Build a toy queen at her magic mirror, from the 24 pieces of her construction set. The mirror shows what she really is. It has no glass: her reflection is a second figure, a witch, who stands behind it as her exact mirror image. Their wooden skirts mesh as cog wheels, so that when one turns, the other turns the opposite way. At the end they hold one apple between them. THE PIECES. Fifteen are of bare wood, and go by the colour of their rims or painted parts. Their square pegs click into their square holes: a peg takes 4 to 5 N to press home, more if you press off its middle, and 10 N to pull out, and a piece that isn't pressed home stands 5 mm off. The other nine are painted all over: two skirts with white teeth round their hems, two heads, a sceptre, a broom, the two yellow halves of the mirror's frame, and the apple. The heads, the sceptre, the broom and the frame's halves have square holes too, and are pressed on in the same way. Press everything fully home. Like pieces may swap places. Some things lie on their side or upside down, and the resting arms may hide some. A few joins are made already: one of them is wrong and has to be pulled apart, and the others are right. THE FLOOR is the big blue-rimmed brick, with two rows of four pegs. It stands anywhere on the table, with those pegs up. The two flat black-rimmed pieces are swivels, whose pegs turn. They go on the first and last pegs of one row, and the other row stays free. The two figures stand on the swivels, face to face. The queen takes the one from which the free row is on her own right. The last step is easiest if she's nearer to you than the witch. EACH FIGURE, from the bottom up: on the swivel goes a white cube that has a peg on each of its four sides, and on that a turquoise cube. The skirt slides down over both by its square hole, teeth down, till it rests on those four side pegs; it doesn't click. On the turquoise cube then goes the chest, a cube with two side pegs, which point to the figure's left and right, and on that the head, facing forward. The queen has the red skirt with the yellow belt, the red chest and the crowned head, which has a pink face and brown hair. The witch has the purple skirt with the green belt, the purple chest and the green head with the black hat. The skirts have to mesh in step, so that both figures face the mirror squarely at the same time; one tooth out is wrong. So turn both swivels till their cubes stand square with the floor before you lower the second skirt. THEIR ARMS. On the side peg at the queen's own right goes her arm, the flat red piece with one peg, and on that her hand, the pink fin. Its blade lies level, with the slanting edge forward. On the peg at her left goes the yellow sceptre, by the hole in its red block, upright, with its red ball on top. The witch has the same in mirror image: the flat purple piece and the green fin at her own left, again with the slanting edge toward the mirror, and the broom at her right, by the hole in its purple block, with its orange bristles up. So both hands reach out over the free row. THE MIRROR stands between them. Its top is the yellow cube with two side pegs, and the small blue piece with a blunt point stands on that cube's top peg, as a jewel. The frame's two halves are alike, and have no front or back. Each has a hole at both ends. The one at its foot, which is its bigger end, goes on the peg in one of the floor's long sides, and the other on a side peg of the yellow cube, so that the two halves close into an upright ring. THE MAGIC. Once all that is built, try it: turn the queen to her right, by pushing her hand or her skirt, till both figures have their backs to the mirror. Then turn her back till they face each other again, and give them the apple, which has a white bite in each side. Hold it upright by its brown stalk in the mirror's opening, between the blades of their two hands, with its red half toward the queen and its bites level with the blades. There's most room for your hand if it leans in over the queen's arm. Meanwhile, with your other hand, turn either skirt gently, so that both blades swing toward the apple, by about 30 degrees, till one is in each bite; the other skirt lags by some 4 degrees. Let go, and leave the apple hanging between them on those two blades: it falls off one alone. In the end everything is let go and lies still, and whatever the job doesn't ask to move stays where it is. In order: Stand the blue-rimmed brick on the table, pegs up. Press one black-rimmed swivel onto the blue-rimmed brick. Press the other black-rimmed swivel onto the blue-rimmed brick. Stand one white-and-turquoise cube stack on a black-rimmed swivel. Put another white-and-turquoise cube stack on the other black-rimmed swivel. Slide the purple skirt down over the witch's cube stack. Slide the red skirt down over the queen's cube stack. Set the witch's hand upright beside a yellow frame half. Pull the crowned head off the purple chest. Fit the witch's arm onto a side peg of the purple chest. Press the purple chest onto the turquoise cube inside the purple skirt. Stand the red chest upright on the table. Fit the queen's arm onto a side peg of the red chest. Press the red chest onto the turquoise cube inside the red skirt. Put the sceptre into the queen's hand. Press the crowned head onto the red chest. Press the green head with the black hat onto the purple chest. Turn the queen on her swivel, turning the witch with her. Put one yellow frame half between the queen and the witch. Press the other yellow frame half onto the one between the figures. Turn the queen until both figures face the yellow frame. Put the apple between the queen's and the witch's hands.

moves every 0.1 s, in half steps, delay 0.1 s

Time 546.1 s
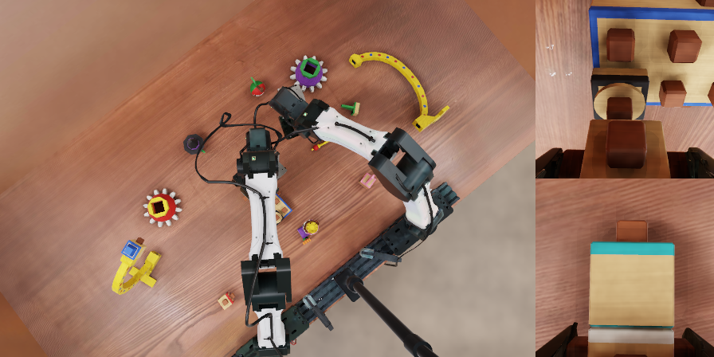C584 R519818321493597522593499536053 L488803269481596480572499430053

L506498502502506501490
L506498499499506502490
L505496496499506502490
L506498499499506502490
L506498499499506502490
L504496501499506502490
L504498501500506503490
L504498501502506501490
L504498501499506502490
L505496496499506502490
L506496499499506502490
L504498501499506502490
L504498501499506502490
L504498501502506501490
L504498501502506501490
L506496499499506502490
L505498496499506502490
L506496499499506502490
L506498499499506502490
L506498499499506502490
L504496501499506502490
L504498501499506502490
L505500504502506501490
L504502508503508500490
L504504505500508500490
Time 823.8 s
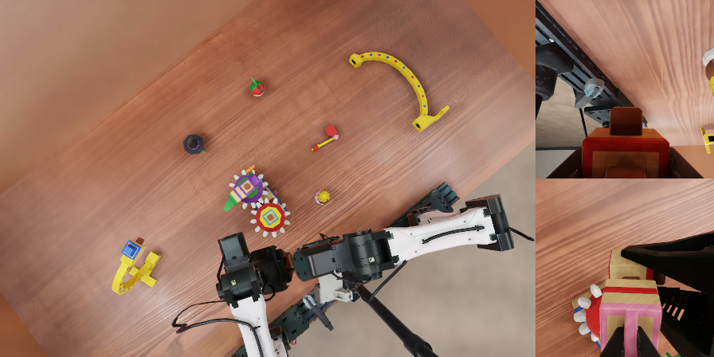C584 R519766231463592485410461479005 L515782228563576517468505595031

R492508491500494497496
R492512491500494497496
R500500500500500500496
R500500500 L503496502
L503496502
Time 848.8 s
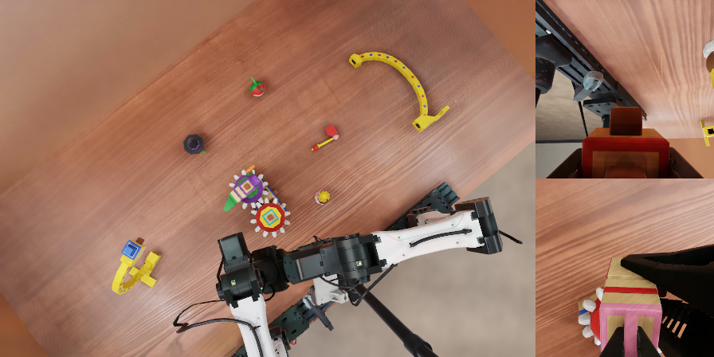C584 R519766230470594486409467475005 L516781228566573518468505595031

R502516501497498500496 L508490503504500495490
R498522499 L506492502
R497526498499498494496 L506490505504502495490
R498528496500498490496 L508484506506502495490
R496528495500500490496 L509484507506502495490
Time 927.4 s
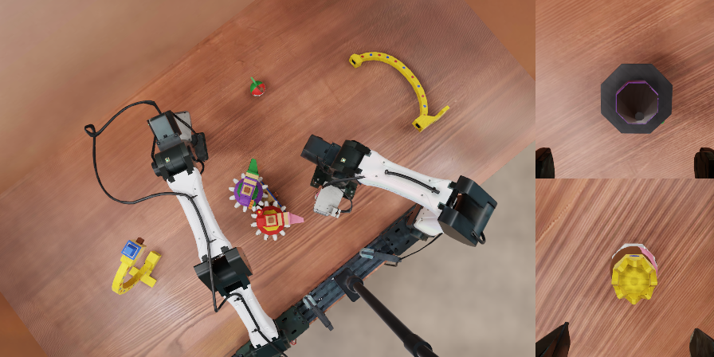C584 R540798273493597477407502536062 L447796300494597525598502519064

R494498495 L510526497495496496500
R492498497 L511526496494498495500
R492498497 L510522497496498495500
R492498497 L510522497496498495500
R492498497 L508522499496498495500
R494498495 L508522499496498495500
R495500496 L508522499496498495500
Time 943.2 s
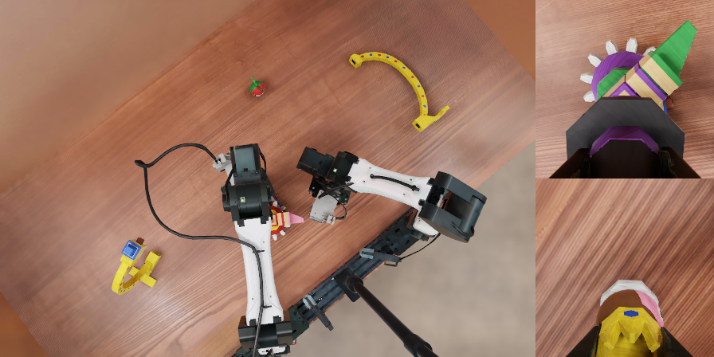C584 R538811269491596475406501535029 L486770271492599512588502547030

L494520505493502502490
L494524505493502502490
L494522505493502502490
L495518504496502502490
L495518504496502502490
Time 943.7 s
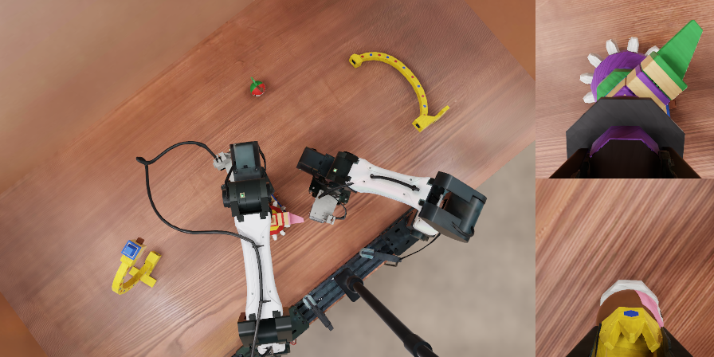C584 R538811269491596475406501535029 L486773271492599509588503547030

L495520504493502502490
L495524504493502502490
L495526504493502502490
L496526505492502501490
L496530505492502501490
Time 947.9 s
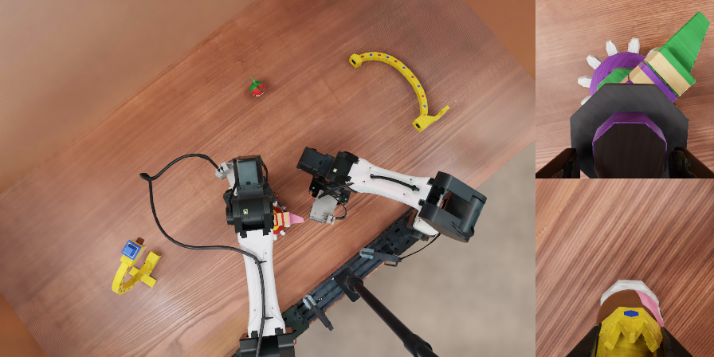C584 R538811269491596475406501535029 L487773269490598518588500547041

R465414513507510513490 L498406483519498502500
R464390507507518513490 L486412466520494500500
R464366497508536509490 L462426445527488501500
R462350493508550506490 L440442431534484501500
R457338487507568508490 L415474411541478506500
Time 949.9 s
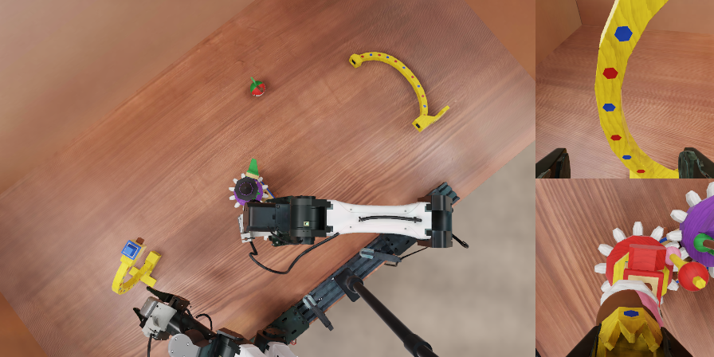C584 R503771250477597493485503599029 L423777206416531544549511587050

R499492504503504502490 L487504497496502505500
R499490504 L494496498
R499490504 L498490499498502506500
R499490504 L498490499
R499490504 L498490499
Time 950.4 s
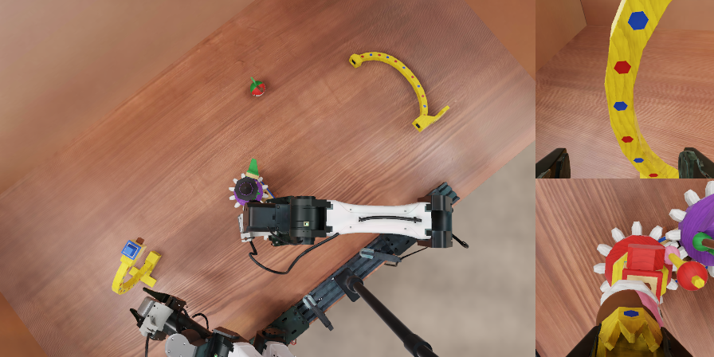C584 R503771250477597494485503599029 L421778206416532543549512586050

R499490504 L498490499
R499490504 L498490499
R499490504 L498490499
R499490504 L498490499
R498490503 L498490499
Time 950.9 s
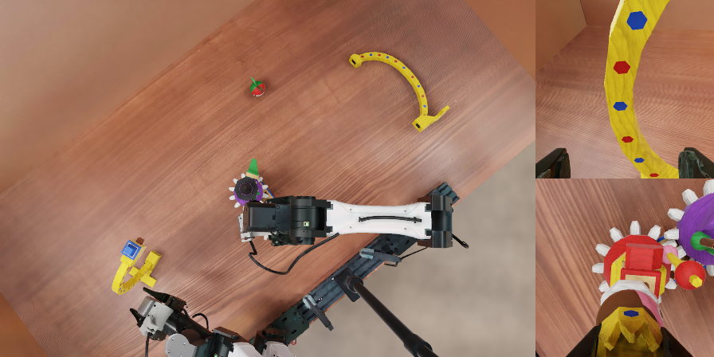C584 R503771251477597495486502599029 L421778206416532543549513586050

R499490502 L498490499
R499490502 L498490499
R499490502 L500490500
R497490500 L500492500
R499490502 L499494502
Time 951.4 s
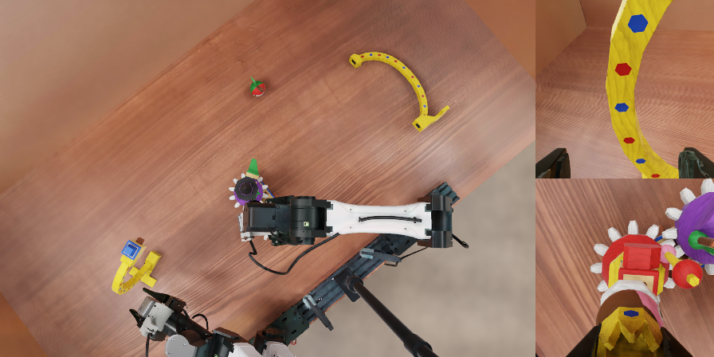C584 R503771251477597495486502599029 L421778205416531544549514586050

R497490500 L499496502
R497490500 L497496500
R497490500 L497496500
R497490500 L499496502
R497490500 L499496502
R497490500 L498496499
R500492500 L497496500
R500494500 L499496502
R500496500 L499496502
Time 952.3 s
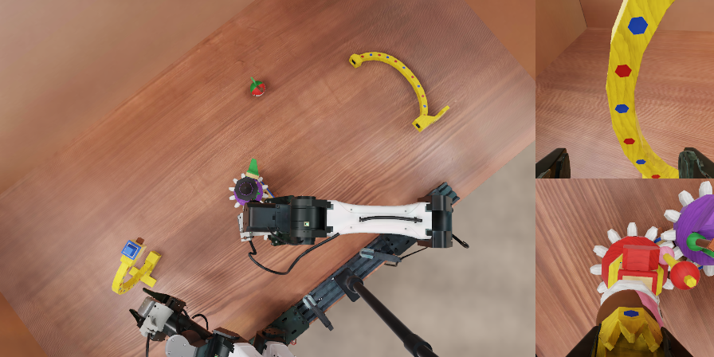C584 R503771251476597495487502599029 L421778205416531544549514586050

R500496500 L499496502
R500496500 L497496500
R500496500 L497496500
R500496500 L499496502
R500496500 L499496502
R498498503500504503490 L497496500
R492502507502506501490 L497496500
R491504508502508501490 L499496502
R491508508502506501490 L499496502
R491512505 L499496502
R492516504500502497490 L497496500
R495522504 L497496500
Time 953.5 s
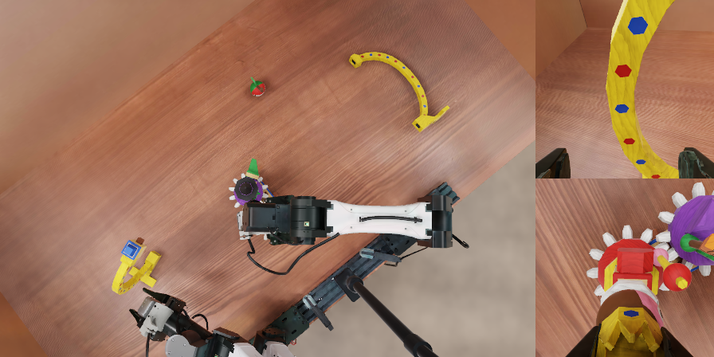C584 R502771251475597497490501599029 L421778205416531544549514586050

R495526504501502493490 L499496502
R495530504501500493490 L499496502
R495532504499500492490 L497496500
R495530504499500492490 L498496499
R495530504499500492490 L499496502
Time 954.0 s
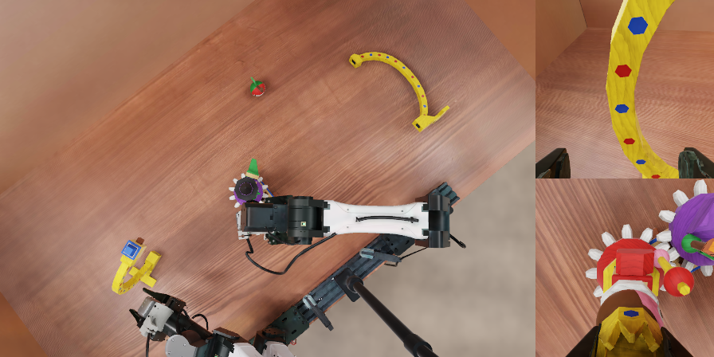C584 R502773251477597497490501599029 L421778205416531544549514586050

R495530504501500493490 L497496500
R496532502499500492490 L497496500
R496536502500500490490 L499496502
R496538502499500489490 L499496502
R500500500500500500490 L499496502
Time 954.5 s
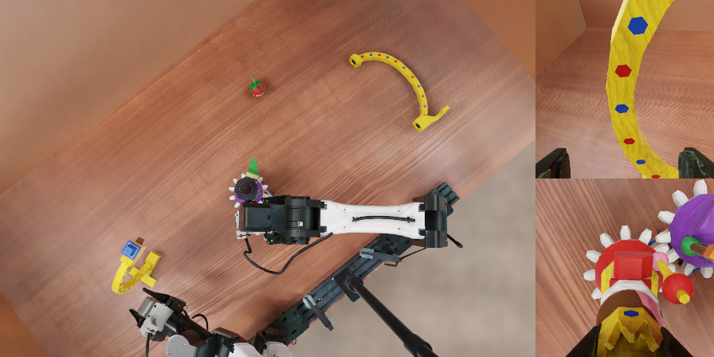C584 R501774252479598497490500600029 L421778205416531544549514586050

R500500500 L498496499
L497496500
L499496502
R503506500
R506510499 L498496499
R510516500 L498496499
R513522500 L499496502
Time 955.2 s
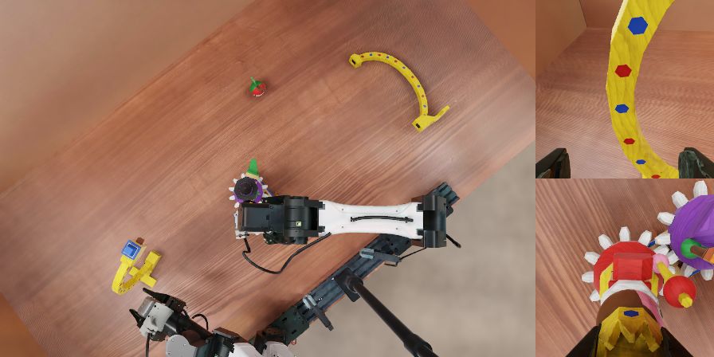C584 R501774252477597497490500600029 L421778205416531544549514586050

R513528500500500500490 L499496502
R513528500 L498496499
R517534501498500493490 L498496499
R517540501499500489490 L499496502
R517542501499500489490 L497496500
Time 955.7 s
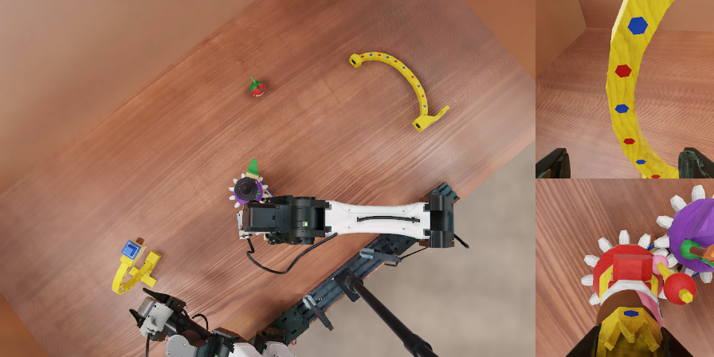C584 R502775252474597498490500600029 L421778205416531544549514586050

R517544501498500486490 L497496500
R519548502498500483490 L499496502
R519548502499500482490
R522552502501500483490 L498496499
R523558500502500481490 L498496499
R526560500502500481490 L499496502
R529564502500500480490 L499496502
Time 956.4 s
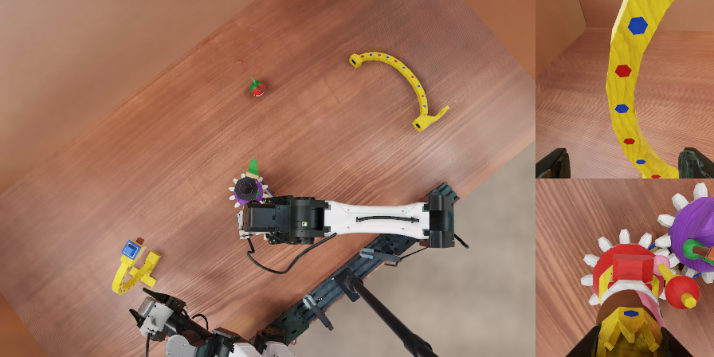C584 R502776252474597498490500600029 L421778205416531544549514586050

R532568502500500480490 L497496500
R533572503498500476490 L497496500
R533576503498500473490 L498496499
R535580504499500469490 L499496502
R536584503499500466490 L499496502
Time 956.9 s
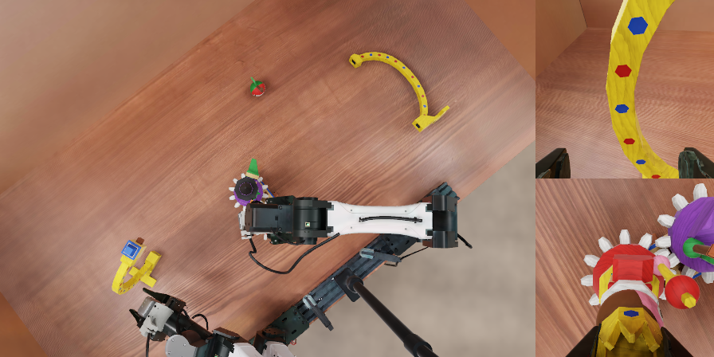C584 R502776252473596498490500600029 L421778205416531544549514586050

R538590504500500464490 L498496499
R539594502501498463490 L498496499
R539594502501498463490 L499496502
R543598503502500461490 L499496502
R500500500500500500490 L497496500
hold
R503504500 L499496502
R504506501 L499496502
R507510501
R510516500501500493490 L497496500
R512522501500500490490 L498496499
R512522501500500490490
R512528501500500490490 L497496500
R513532503499500489490 L499496502
R516536502497500488490
R519542502499500482490 L498496499
R519548502501500476490 L498496499
R516546502500500477490 L497496500
R520552500503500480490 L497496500
R524556498505500481490 L499496502
R527558498508500481490 L499496502
R533562500504500482490 L498496499
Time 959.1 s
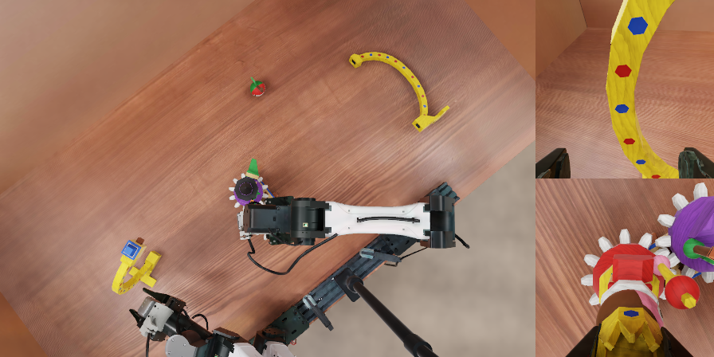C584 R502776251474596499490499600029 L421778205416531544549514586050

R538566504501500486490 L498496499
R535568507495500481490
R533570510492500474490 L499496502
R528570506495500468490 L497496500
R524570506497500465490
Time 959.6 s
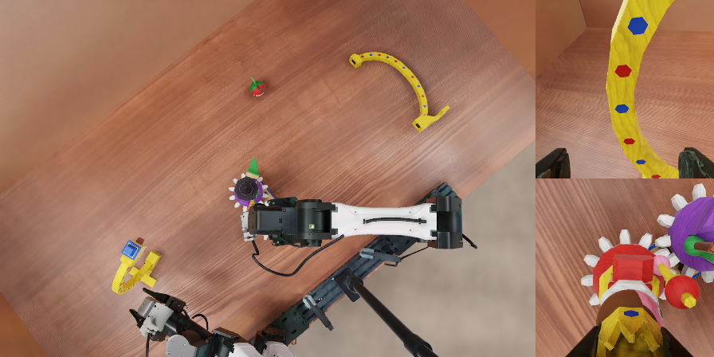C584 R503776251471596498491499600029 L421778205416531544549514586050

R524572501501498466490 L498496499
R528574499505498468490
R537578501505498474490 L497496500
R542582502504498475490
R542582502504498475490
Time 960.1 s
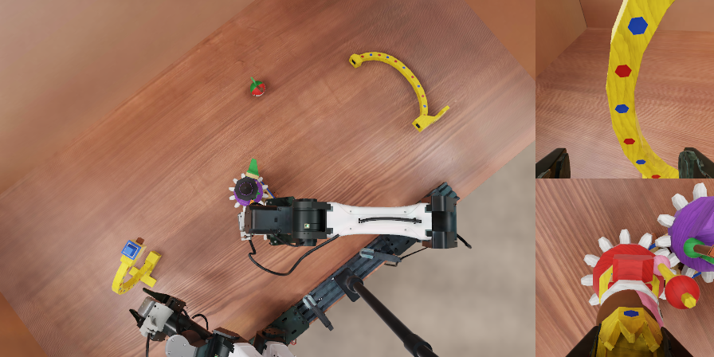C584 R502776251472596499490499600029 L421778205416531544549514586050

R544586506501500470490
R544590509496500466490
R544592509496500466490
R541594506494500462490
R541596509496500456490
R541600506498500453490
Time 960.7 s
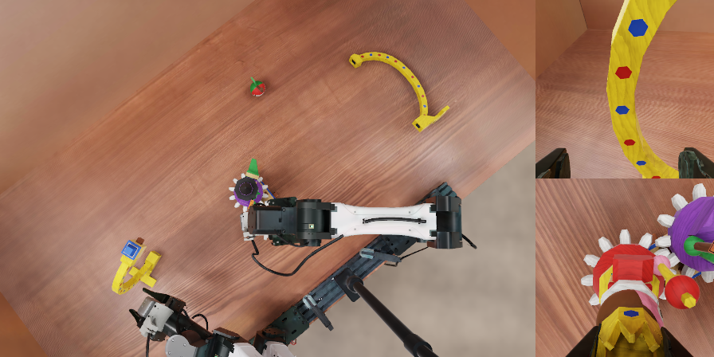C584 R503776251472596498491499600029 L421777205415531544549514586050

R544606502502498451490
R548606500504498452490
R554610502503498454490
R559616503504498455490
R564620502504498455490
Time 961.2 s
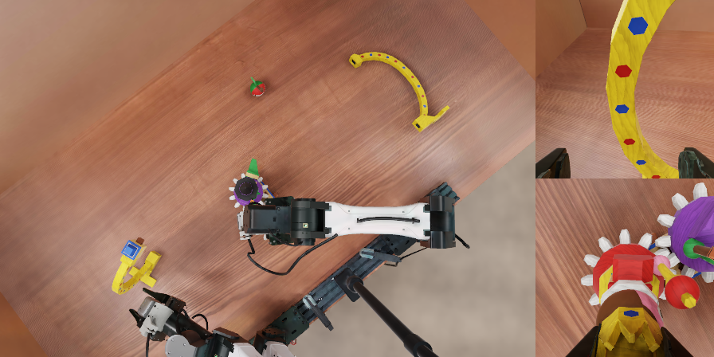C584 R502776251474596498491499600029 L421778205416531544549514586050

R500500500500500500490
R500500500
R503508500
R503508500
R503508500
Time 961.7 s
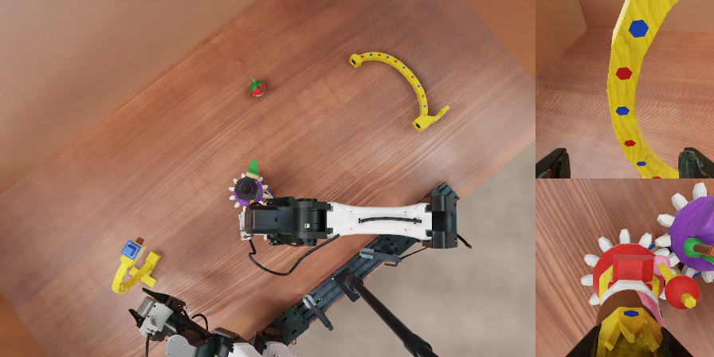C584 R502776251473596499491499600029 L421777205415531544549514586050

R503508500
R503508500
R507516501
R510524500498500493490
R510524500498500493490
R516532502496500489490
R519538505494502488490
R518544504498502480490
R517550501498500473490
R518554499503500477490
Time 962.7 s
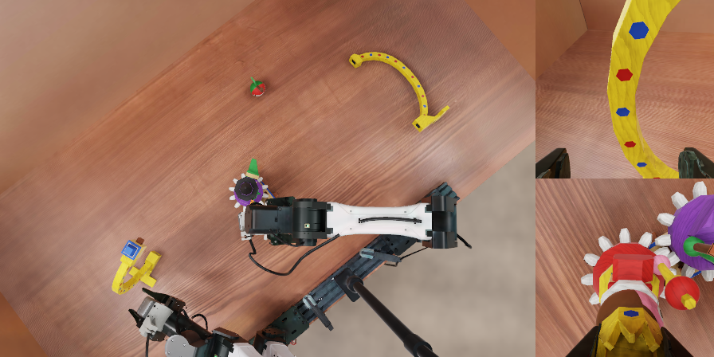C584 R502775251475597499491499600029 L421777205415531544549514586050

R527560498508500481490
R530562498508500483490
R537566501504500485490
R542570505499500489490
R539572508492502481490
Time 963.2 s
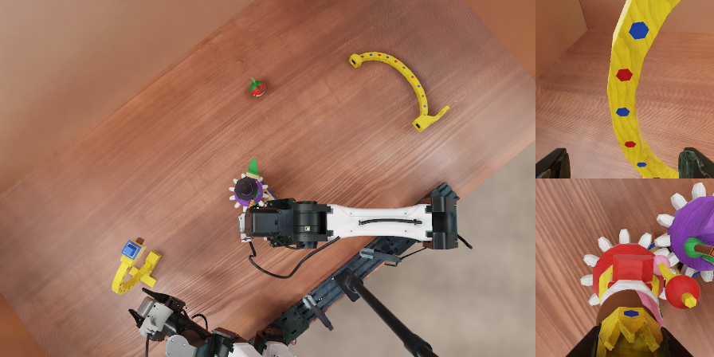C584 R503776251471596500491497600029 L421777205415531544549514586050

R534574511487502475490
R527574508489500466490
R522574504494498459490
R524576498504498462490
R531578493510496467490
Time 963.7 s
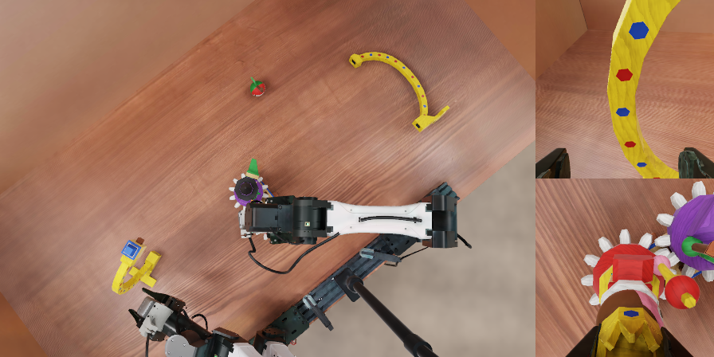C584 R502776252474597498492500600029 L421777205415531544549514586050

R541582496510498475490
R548586497506498479490
R552592505498500476490
R551596512491500470490
R544598512491500460490
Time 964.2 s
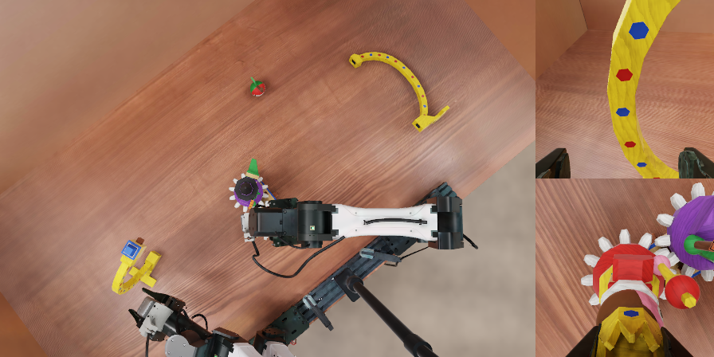C584 R503776251470595500491498600029 L421777205415531544549514586050

R540600511491500453490
R540604504499498449490
R545610497505498448490
R554614496507498452490
R561618497506498454490
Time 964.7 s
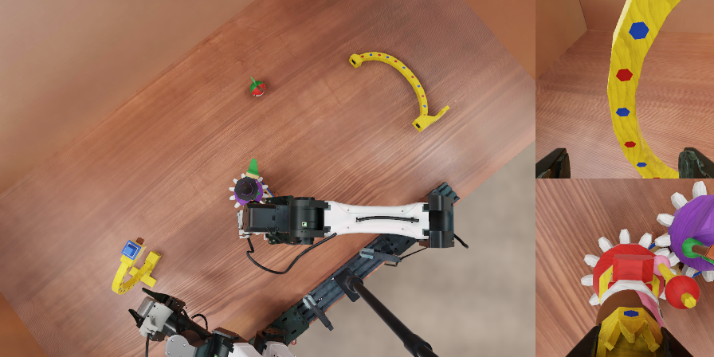C584 R502776251475597498491499600029 L421777205415531544549514586050

R500500500500500500490
R500500500
R504508501
R506508499
R506510499501500496514
R506510499501500496513
R504510501500500497511
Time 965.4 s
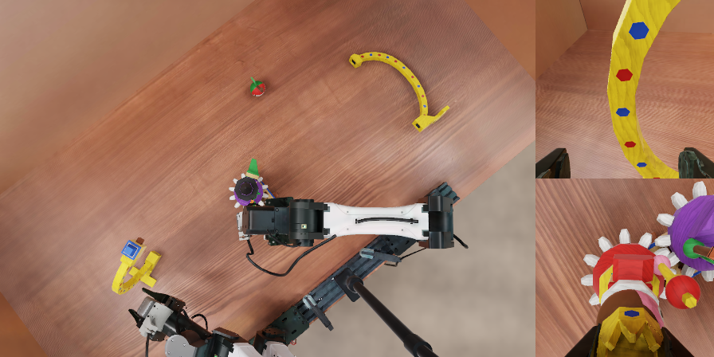C584 R503776251476597499491499600040 L421777205415531544549514586050

R500508500
R500508500
R500508500
R496478502499500504500
R492450501500500510500
R498420503499500517500
R509406505500502523500
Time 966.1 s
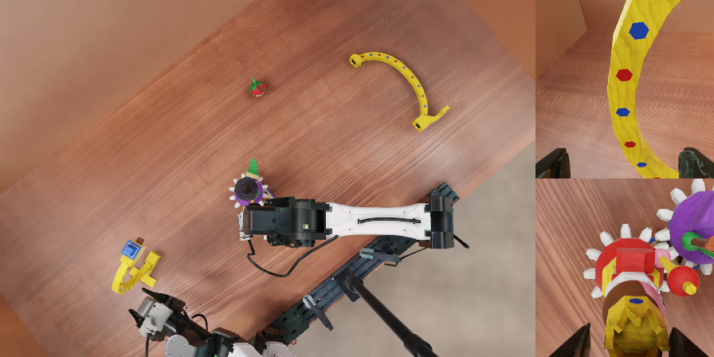C584 R502771251474597499491499600040 L421777205415531544549514586050

R524428506498502519500
R529448505496502518500
R522476504497502513480
R515500504497502508480
R508512503498500503490
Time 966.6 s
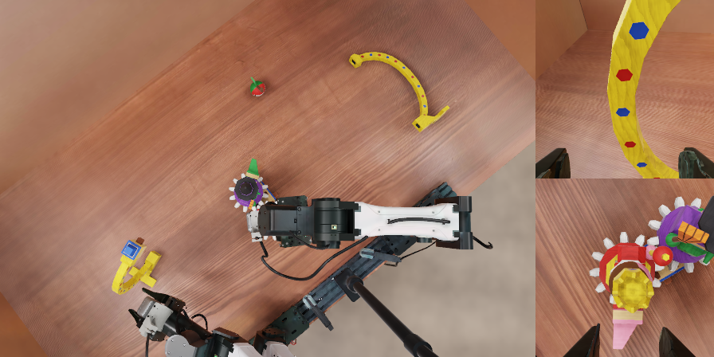C584 R506760251464593499492498600021 L421777205415531544549514586050

R505514504
R503520502498500496500
R499528502
R499526502
R500526503498500493500
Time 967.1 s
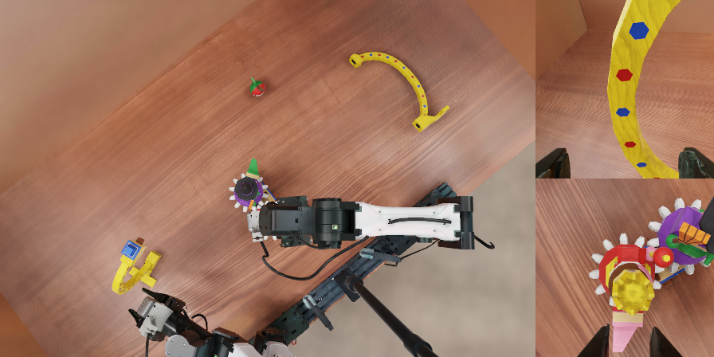C584 R505761251464593499492498600021 L421777205415531544549514586050

R502524504498500493500
R502524504498500493500
R502522501
R503522502
R503522502
R503522502
R503520502
R503522502
R502522501
R502522501
R502522504
R502522504
R503520502
R502520501
R502520501
R502520504
R502520504
R502520501
R502520501
R500520503
R502520504
R502520504
R502520501
R499526502
R496530502
R494536501
R493540499
R493544499496500495500
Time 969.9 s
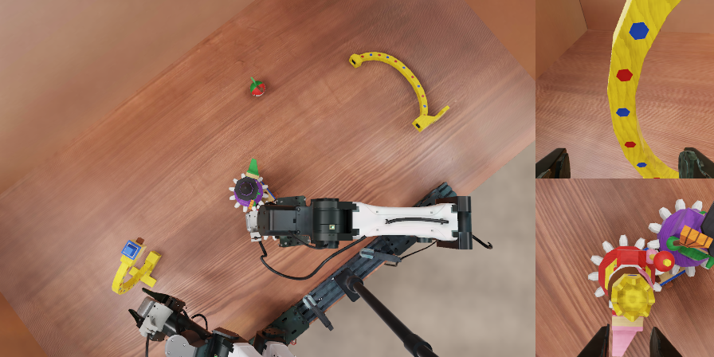C584 R504763251464593499492498600021 L421777205415531544549514586050

R494544501496500495500
R499544502498500493500
R502544501496500492500
R502542501498500493500
R502542501496500495500
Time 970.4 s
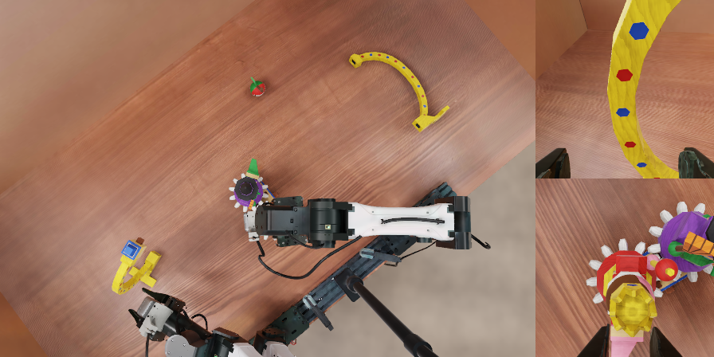C584 R503766251464593499492498600021 L421777205415531544549514586050

R504542501496500492500
R508544503497500490500
R507542501497500490500
R509546502497500490500
R508546503497500490500
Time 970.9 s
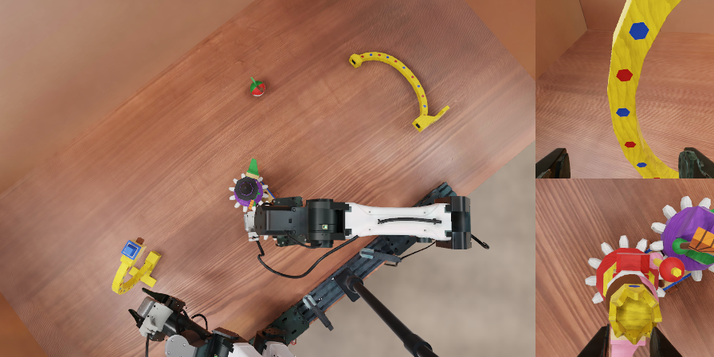C584 R504769251465594499492498600021 L421777205415531544549514586050

R508544503497500490500
R509544502497500490500
R509548502497500488500
R512550501497500488500
R516556502497500485500
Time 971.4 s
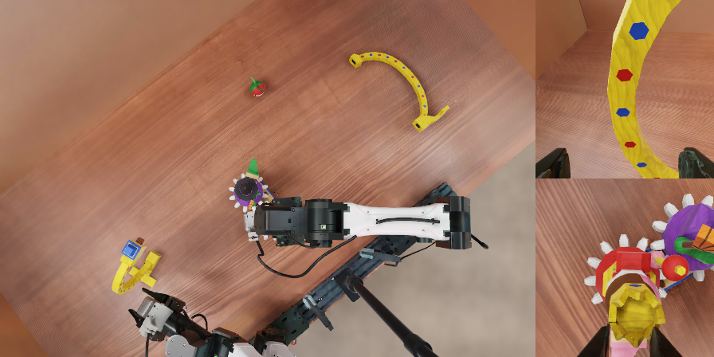C584 R504770251466594499492498600021 L421777205415531544549514586050

R519562502498500483500
R520564500498500480500
R524570501497500478500
R526574502497500478500
R529578502497500475500
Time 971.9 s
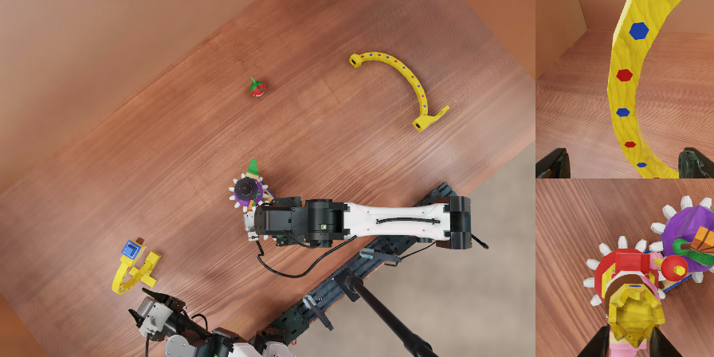C584 R503770251465594500492497600021 L421777205415531544549514586050

R500500500500500500500
R500500500
R500502503
hold
hold
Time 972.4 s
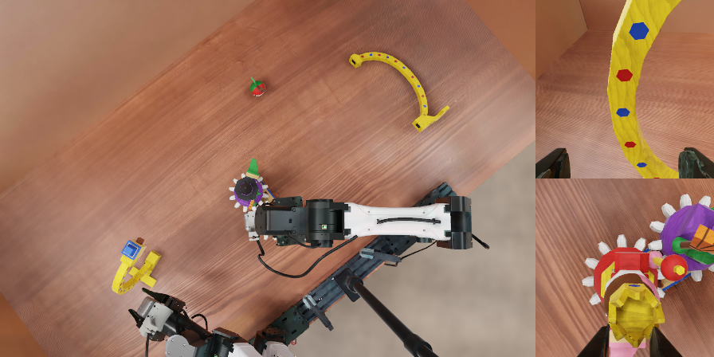C584 R504770252465594500492497600021 L421777205415531544549514586050

R492480501499500504500 L525494504
R486458502499500507500 L548490507501500498500
R487444513498504509500 L585480508500498497500
R494446524499508507500 L611488508501496493500
R514442557499518507500 L621474501506492499500
R528430588500528513500 L616456494508488506500
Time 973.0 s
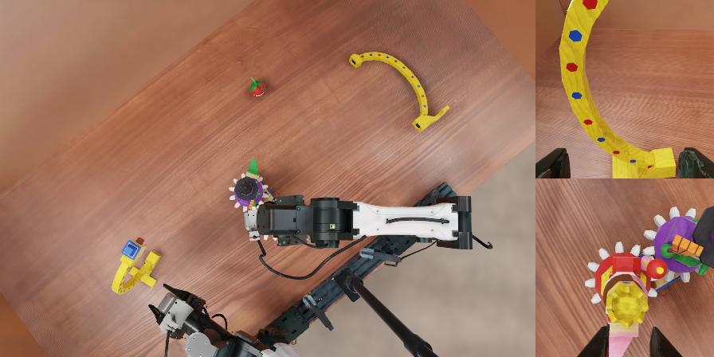C584 R504760254462593501494497600021 L440771210420533550556513582050

R537428615501538516500 L595466485511484506500
R544424626504540518500 L575474475509478505500
R544430626505540516500 L559486480506478499460
R543442624505540514500 L553500488499480492460
R533462601502532507500 L558508507491488483471
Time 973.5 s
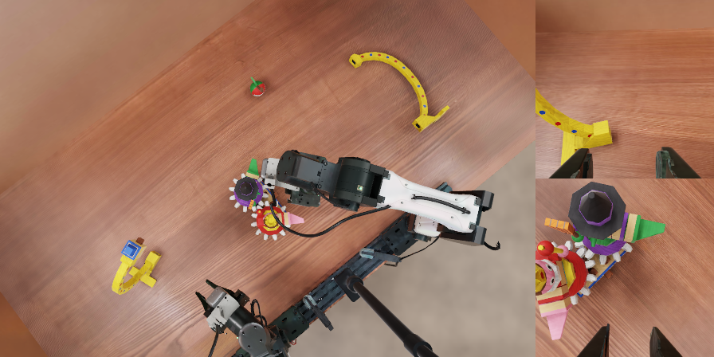C584 R512748279458590514523496597021 L464770215426535558565513575011

R523476581502524504500 L570512527487496477489
R510490546500514503500 L588512550484504478500
R502504524498506499500 L602512564486508476500
R501520508496502495500 L612514574484510478500
R502530507496502492500 L618520576482512481500
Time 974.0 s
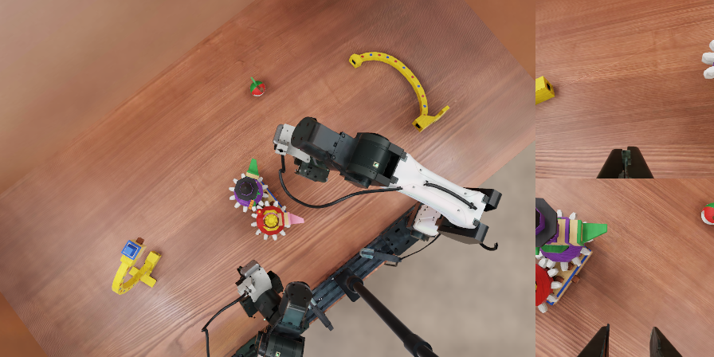C584 R515745288458589519533496594021 L487776227443560556578520559000

R502528507496502492500 L625526577477514487500
R502526507496502492500 L631532576471518492500
R504526505496502495500 L617536568471518498500
R502522507496502495500 L603538560476518502500
R504522505 L555554530479512507500
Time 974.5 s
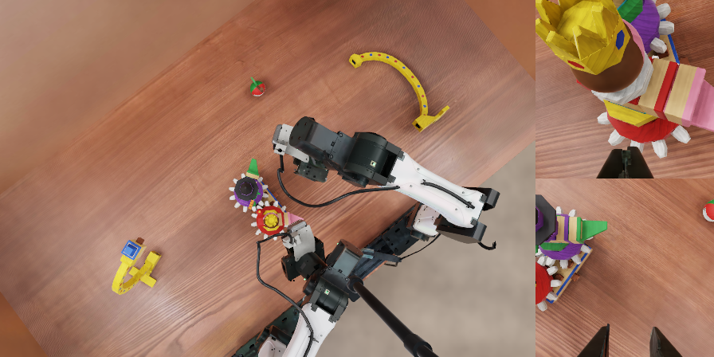C584 R515746288459589518533496594021 L512784244452574547586529542000

R502520507 L515570507485506509500
R502520507 L492560494490502510500
R502520507 L483552486491502511500
R502520507 L484536485491504511500
R502520507 L484522485493502509500
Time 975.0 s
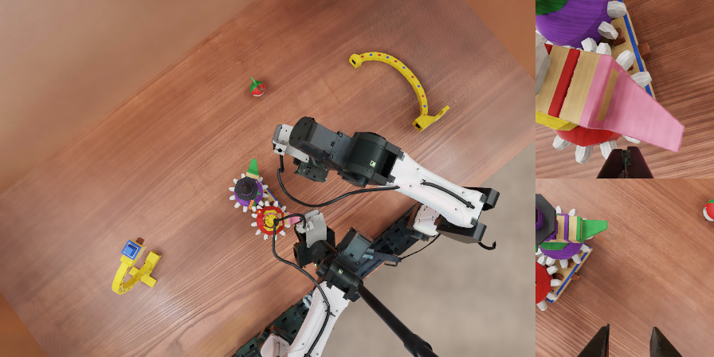C584 R515746289459589518533496594021 L517792247454576546588529538000

R502520504 L484514488494502511500
R502520504 L486510489495500509500
R502518504 L486510489495500509500
R502518504 L486510489495500509500
R502518504 L486512489495500509500
R502518504 L486510489495500509500
R502516504 L486510489495500509500
R502516504 L486510489495500509500
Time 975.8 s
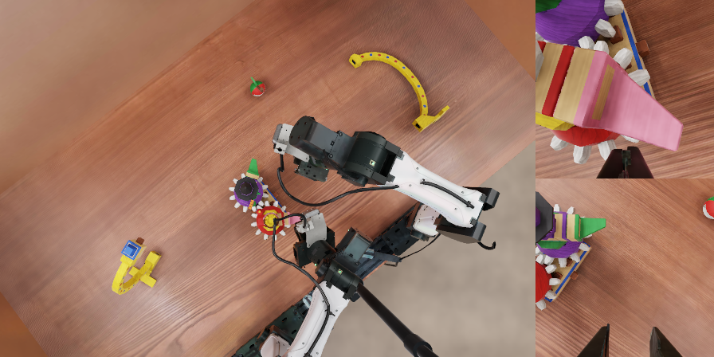C584 R516747289460590518534496594021 L517792247454576546588530538000

R499510504 L486510489495500509500
R498510503 L486512489495500509500
R498508503 L486510489495500509500
R498510503 L487510490497500508500
R498510503 L486508492497500508500
R498510503 L486506492497500508500
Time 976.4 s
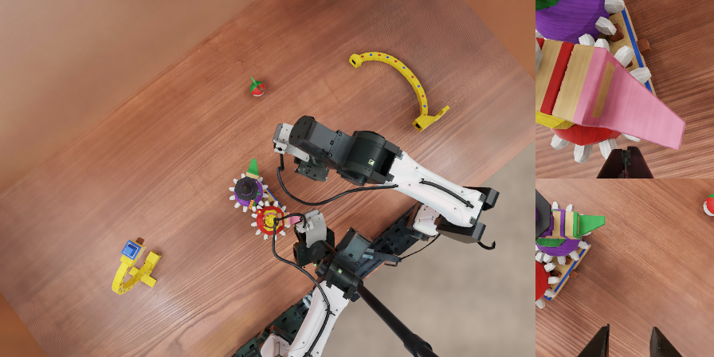C584 R516747289461590518534496594021 L516793247454576546588530537000

R498510503 L488506493499500507500
R498508503 L489506491499500507500
R498508503 L489506491498500506500
R499506502 L491504495499500507500
R499504502 L491502495499500507500
